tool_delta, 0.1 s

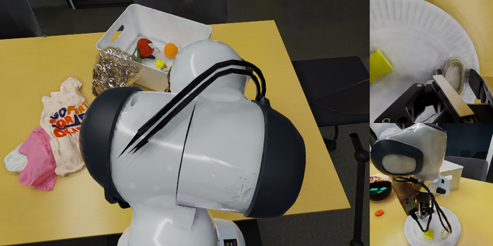R 59 795 425, -24 97 3, -93 -24 29, 41. Camera 820, 0 88 47, 100 0 0

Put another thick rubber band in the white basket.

R496498500500501501460
